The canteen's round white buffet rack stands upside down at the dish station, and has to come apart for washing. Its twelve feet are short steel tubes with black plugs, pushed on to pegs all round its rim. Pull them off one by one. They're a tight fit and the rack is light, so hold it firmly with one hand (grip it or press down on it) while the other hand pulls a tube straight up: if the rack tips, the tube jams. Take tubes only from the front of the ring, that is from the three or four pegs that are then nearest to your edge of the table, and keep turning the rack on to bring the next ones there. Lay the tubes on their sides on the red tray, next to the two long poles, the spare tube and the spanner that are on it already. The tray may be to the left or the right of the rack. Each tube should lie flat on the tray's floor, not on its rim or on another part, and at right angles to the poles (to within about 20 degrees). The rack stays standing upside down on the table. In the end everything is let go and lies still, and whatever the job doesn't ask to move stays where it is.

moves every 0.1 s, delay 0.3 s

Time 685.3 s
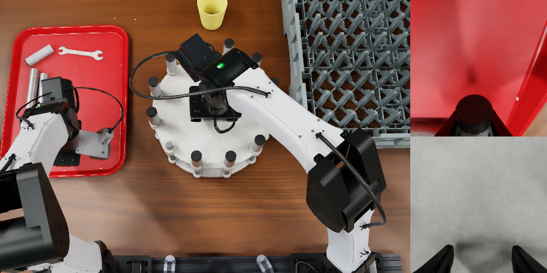C573 R508703326491599510600508504048 L422722309469595500505502400022

R519550484488501490500 L502510490497500499490
R519550484487501490500 L502510489496500499490
R519551484487501490500 L502509489496500499490
R519550484488501490500 L502509490496500499490
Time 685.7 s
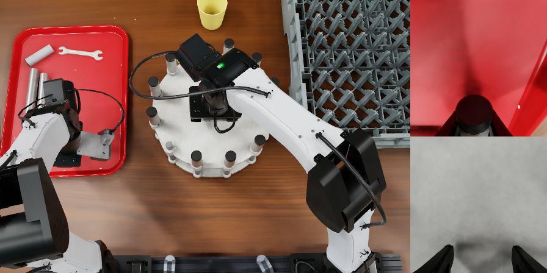C573 R508703326491599510600508504048 L422724308469595499505501400022

R519550484487501490500 L502507492497500499490
R519550484487501490500 L501505495
R519550484488501490500 L500502498
R519551484487501490500
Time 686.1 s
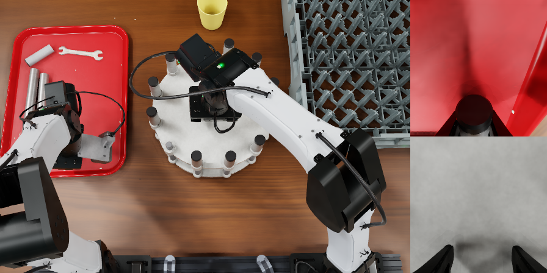C573 R508703326491599510600508504048 L423725306469595496505498400022

R519550484487501490500
R519550484487501490500
R519550484487501490500 L501500500500500500515
R519550484488501490500 L501500500500500500515
R519550484487501490500 L499483507507500501510
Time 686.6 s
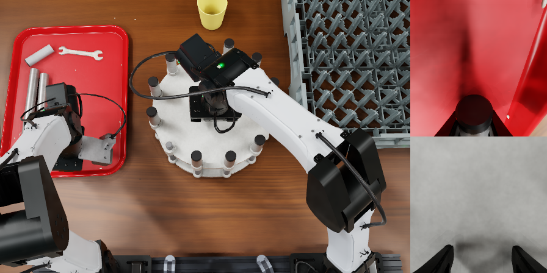C573 R508703326491599510600508504048 L423726306469595496505497400022

R519550484487501490500 L497466513514500503500
R519550484488501490500 L505455511515498498500
R519550484487501490500 L515452506513497492500
R519550484487501490500 L524458501511495484500
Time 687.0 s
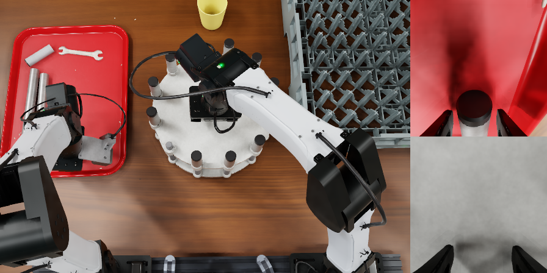C573 R508703326491599510600508504048 L423724307469595499505501400035

R519550484488501490500 L530459505514492479500
R519550484487501490500 L536459505515491475500
R519550484487501490500 L539460503515490473500
R519550484488501490500 L540463501515489472500
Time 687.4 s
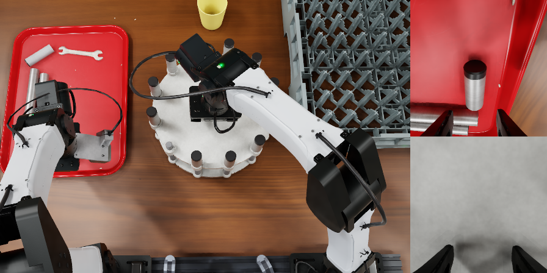C573 R508703326491599510600508504048 L426713305475597505507507400035

R518550484487501490500 L542464499515489471500
R519550484487501490500 L544465497515489471500
R519550484488501490500 L546466495513490470500
R519551484487501490500 L547470491511490469505
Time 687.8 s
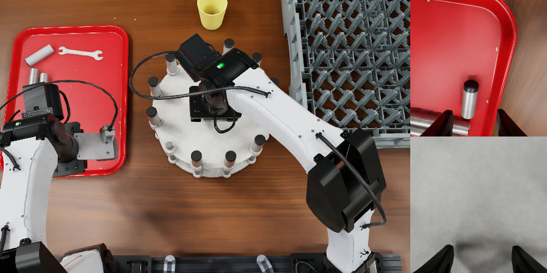C573 R508703326491599510600508504048 L438703303500599515519515403035

R519550484487501490500 L548474487510490468505
R519550484487501490500 L549476486509490468500
R519550484487501490500 L550475486509490468500
R519551484487501490500 L551476486507491468500
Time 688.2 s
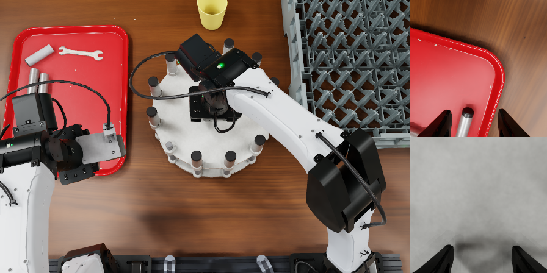C573 R508703326491599510600508504048 L450695301523593529532521408040

R519550484487501490500 L552476487508491468500
R518550484487501490500 L552477488507492467500
R518550484488501490500 L552478487506492467500
R519551483487501490500 L552482487504492466500
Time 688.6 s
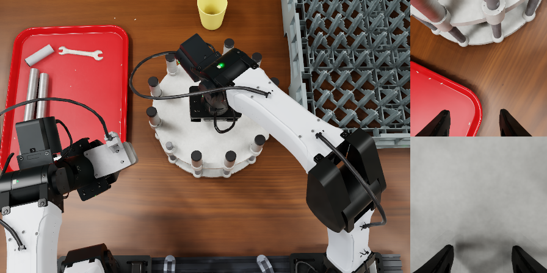C573 R508703326491599510600508504048 L462690297540582540544521413040

R519550484487501490500 L551485486501491466500
R519550484487501490500 L548492487498490466505
R519550484487501490500 L544496491496489467505
R519550484487501490500 L536506498493488472500
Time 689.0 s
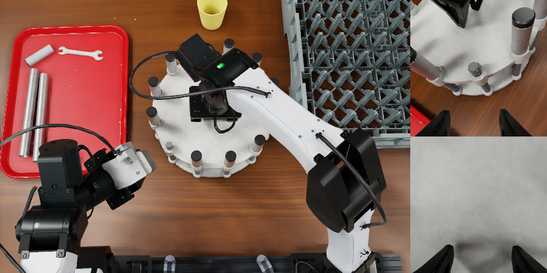C573 R508703326491599510600508504048 L478684295558560554553522418040

R519550484487501490500 L527511505492487478500
R519551484487501490500 L514512507491487485500
R518551484487501490500 L507515511492489492500
R518550484487501490500 L504513513494491496500
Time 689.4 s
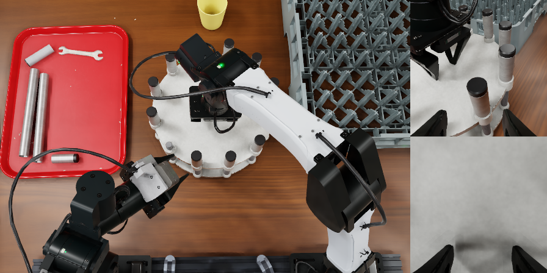C573 R508703326491599510600508504048 L496682292574533559559509420044

R518550484487501490500 L505513512496494498500
R519551483487501490500 L505512509497496498500
R519551483487501489500 L504509507498497499500
R519551484487501490500 L503506504
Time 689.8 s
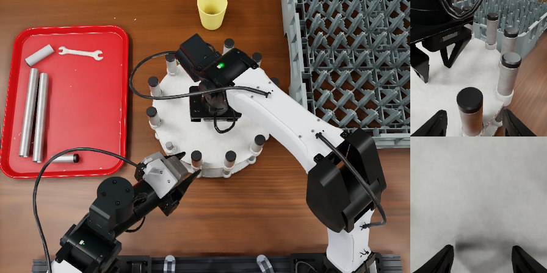C573 R508703326491599510600508504048 L499686295572532562565501424044

R519551484487501490500 L503503503
R519551484487501490500 L504502504
R519550484488501490500 L504503504
R519550484487501490500 L504505503
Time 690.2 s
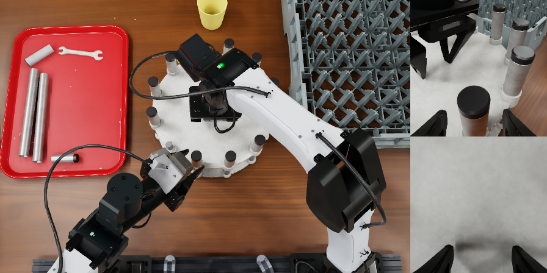C573 R508703326491599510600508504048 L501690298570533563567500425044

R519550484487501490500 L503502502
R519550484488501490500 L502500501
R519550484487501490500 L501498500
R519550484487501490500 L501496500
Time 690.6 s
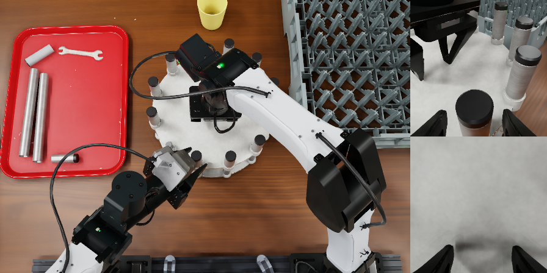C573 R508703326491599510600508504048 L502692299570533563567500426044

R519550484488501490500 L501496500
R519550484487501490500 L501496500
R519550484487501490500 L501497500
R519551484487501490500 L500497500
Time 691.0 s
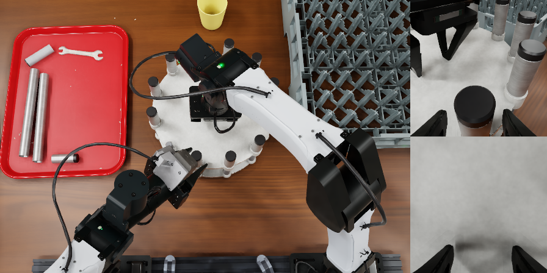C573 R508703326491599510600508504048 L502693299570535563567499426044

R519550484487501490500 L500497500
R519550484487501490500 L500498500
R518550484488501490500
R518550484487501490500
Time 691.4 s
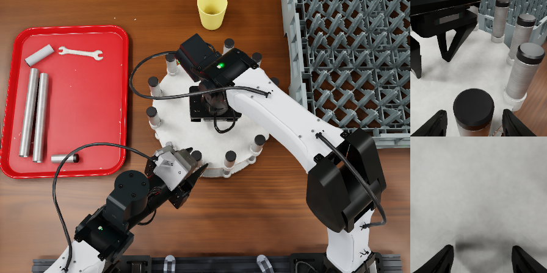C573 R508703326491599510600508504048 L503692299570534563567499426044

R519550484487501490500
R519551484487501490500 L500499499500500500475
R519551484487501490500 L499498499500500500475
R519550484488501490500 L499498500500500500478
R519550484487501490500 L499499500500500500487
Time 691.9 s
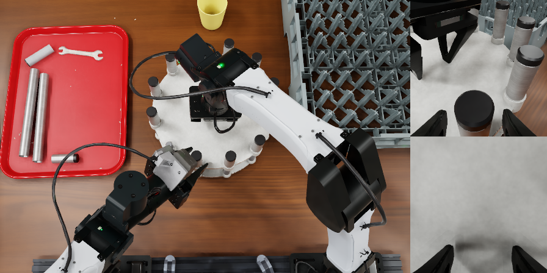C573 R508703326491599510600508504048 L503692299570533563567499426038

R519550484487501490500 L500493502502500499488
R519550484487501490500 L501488503503501498488
R519550484487501490500 L502480504505501496490
R518551484487501490500 L504472505507501495490
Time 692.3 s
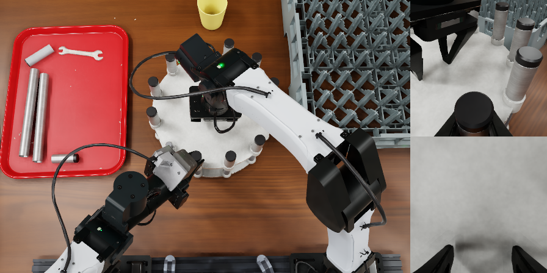C573 R508703326491599510600508504048 L502691299570533563567499426022

R518551484487501490500 L504465505507501495490
R519551483487501490500 L504457505508501495490
R519551484487501489500 L504452505508501495490
R519550485488500489500 L504448505508501494490
R520551485488500489500 L505451505509501493490
R521552485488500489500 L505455505510501493490
R521551485488500489500 L505458505510502493490
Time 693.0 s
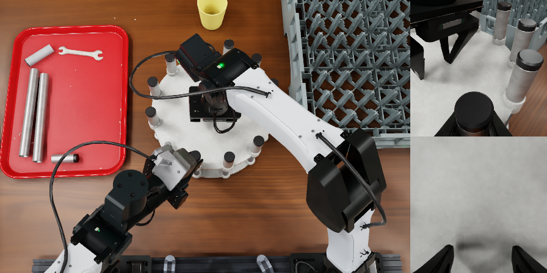C573 R507703326490599510599510504048 L502690299569536563568498427022

R521551485488500489500 L505458505509502493490
R520551485488500489500 L506458505509502493490
R520551485488500489500 L506458505509502493490
R520551485488500489500 L506459505509502493490
R521551485488500489500 L506459505509502493490
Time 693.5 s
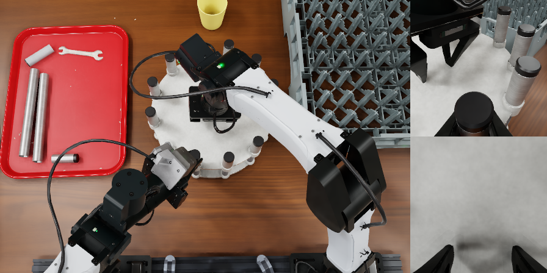C573 R507703326490599510599510503048 L502689299569536563568499427022

R521551485488500489500 L504470504507501495490
R520551485488500489500 L501500500
R520551485488500489500 L500513499497501502490
R520551485488500489500 L500512499497500502490
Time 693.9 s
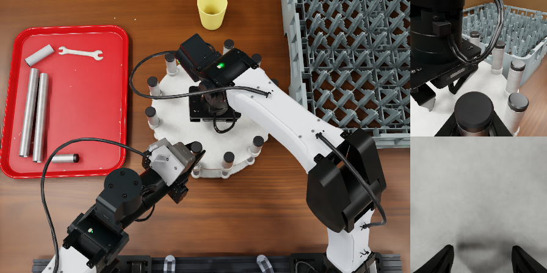C573 R507703326490599510599510503048 L503675300572522566567501426022

R521551485488500489500 L499511499498500502490
R521551485488500489500 L499510500
R521551485488500489500 L499509500
R520551485488500489500 L499509500
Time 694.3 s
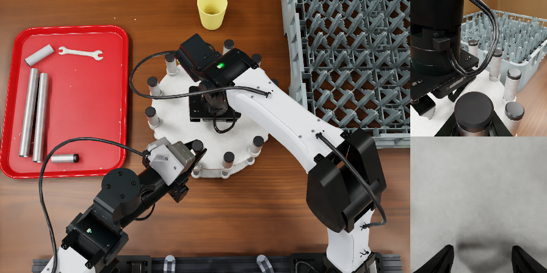C573 R507703326490599510599510503048 L504675300573522565566501425022

R520551485488500489500 L499505500
R520551485488500489500 L499502500
R521551485488500489500
R520551485488500489500
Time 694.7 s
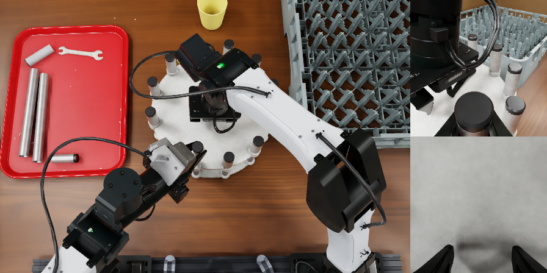C573 R507703326490599510599510503048 L504678300572525564566500425022

R520551485488500489500
R520551485488500489500 L489501501499501504490
R521551485488500489500 L478503502497502507490
R521551485488500489500 L470502502495506513490
R520551485488500489500 L470490501497511515490
R520551485488500489500 L472483501500515516490
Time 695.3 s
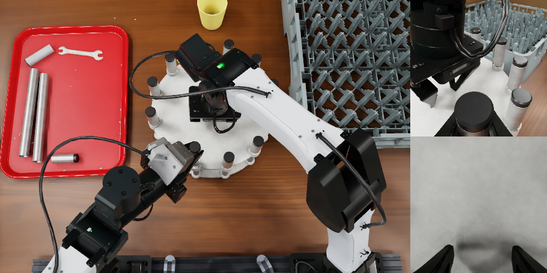C573 R507703326490599510599510503048 L500681301570530565568500427022

R521551485488500489500 L473485502501518518490
R521551485488500489500 L473492503501520519490
R520551485488500489500 L472494507502520520490
R520551485488500489500 L472496510503520521490
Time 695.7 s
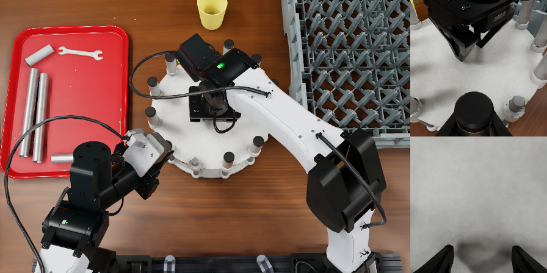C573 R507703326490599510599510503048 L486686302562553558568500426022

R520551485488500489500 L470499512502519522490
R521551485488500489500 L467502514502518523490
R521551485488500489500 L463506515500516524490
R520551485488500489500 L461509515499515525490
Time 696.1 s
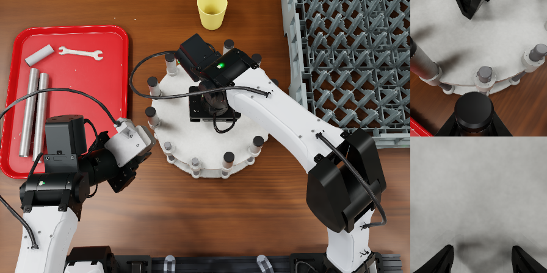C573 R507703326490599510599510503048 L473690302556573539555503416022

R520551485488500489500 L459511515497514526490
R520551485488500489500 L458513515496514527490
R521551485488500489500 L457514514495513527490
R521551485488500489500 L456515513494512527490
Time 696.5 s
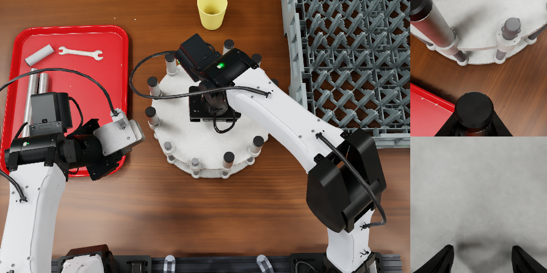C573 R507703326490599510599510503048 L462695306543586527541508409022

R520551485488500489500 L455515512492511527490
R520551485488500489500 L454515512491510527490
R520551485488500489500 L454515512491510527490
R521551485488500489500 L454516512491510527490
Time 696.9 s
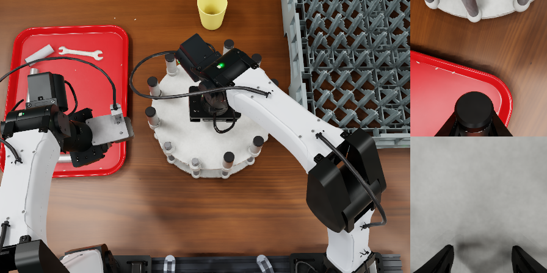C573 R507703326490599510599510503048 L451701310525595518529510405022

R521551485488500489500 L454516512491510528490
R520551485488500489500 L455517513491510528490
R520551485488500489500 L456517513491510528490
R520551485488500489500 L468510510494507521490
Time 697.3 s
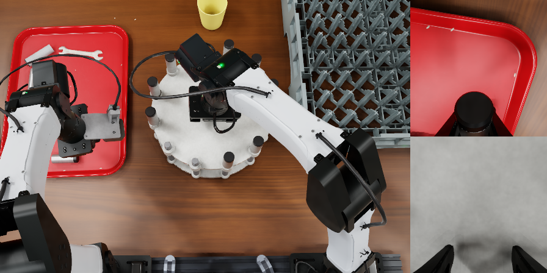C573 R507703326490599510599510503048 L437709313499600504516504401022

R521551485488500489500 L473509509496506516490
R521551485488500489500 L476509510497504512490
R521551485488500489500 L479513508496504510490
R520551485488500489500 L484509505497503508490
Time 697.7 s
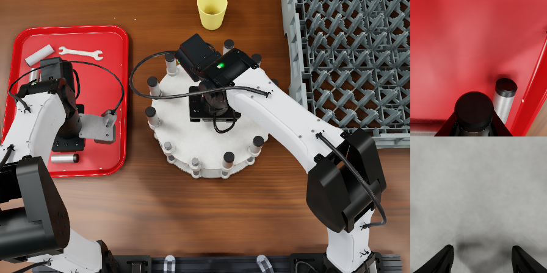C573 R507703326490599510599510503048 L428716315480598498509499400022

R520551485488500489500 L489507504498502506504
R520551485488500489500 L494508502499501504500
R520551485488500489500 L496512499498500502490
R521551485488500489500 L497512497497500502490
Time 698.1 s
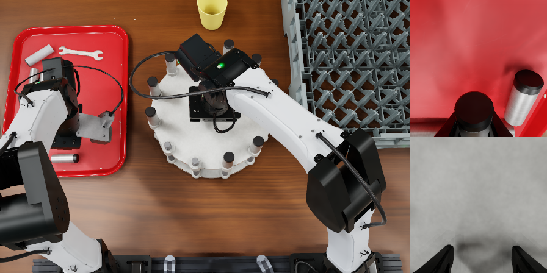C573 R507703326490599510599510503047 L423720317472596497505498400022

R521551485488500489500 L498512495497500501490
R520551485488500489500 L498512496497500501490
R520551485488500489500 L498512496497500501490
R520551485488500489500 L498511496497500501490
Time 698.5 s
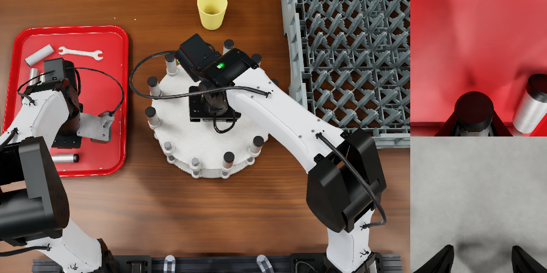C573 R507703326490599510599510503047 L422722318471596498505500400022

R521551485488500489500 L498508495497500501490
R521551486488500489500 L498505495497500501490
R521551485488500489500 L498504496
R520551485488500489500 L498503497
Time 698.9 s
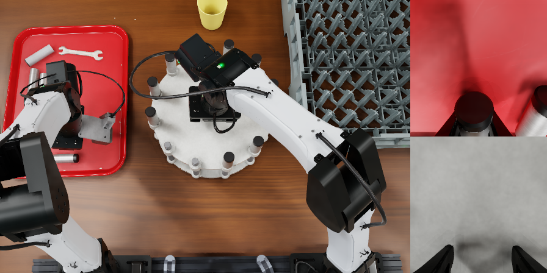C573 R507703326490599510599510503047 L422725318471596498505499400022

R520551485488500489500 L498503497
R520551485488500489500 L498503497
R520551485488500489500 L499502497
R520551485488500489500 L499501498
R520551485488500489500
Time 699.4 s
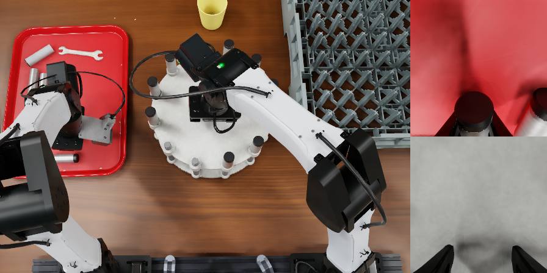C573 R507703326490599510599510503047 L422726318471596497505498400022

R521551485488500489500
R521551485488500489500 L500500499500500500504
R520551485488500489500 L500500500500500500490
R520551485488500489500 L501500500500500500514
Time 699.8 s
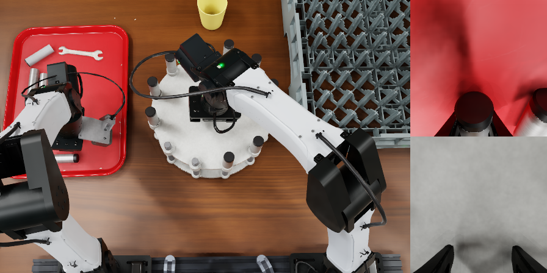C573 R507703326490599510599510503047 L422726317470595496505497400022

R520551485488500489500 L501499500500500500515
R521551485488500489500 L499483506506500501510
R521551485488500489500 L498466512512500503500
R521551485488500489500 L506455510513499500500
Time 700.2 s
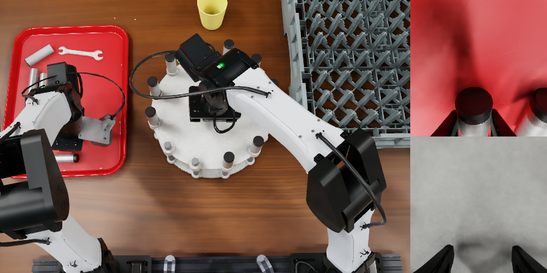C573 R507703326490599510599510503047 L422726317470595496505497400035

R520551485488500489500 L515450505512498496500
R520551485488500489500 L527458499510496489500
R520551485488500489500 L535462502513494483500
R520551485488500489500 L542466503515493478500
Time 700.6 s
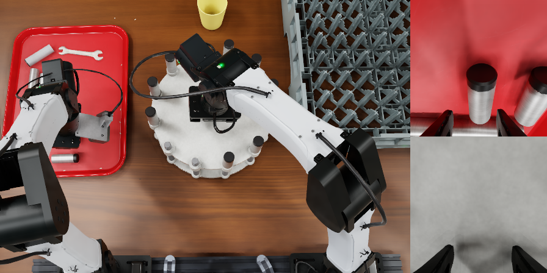C573 R507703326490599510599510503047 L422717317469595501505503400035

R521551485488500489500 L546468502515492476500
R521551485488500489500 L551472499514492474500
R520551485488500489500 L553476495512492473500
R520551485488500489500 L554480490510492473500
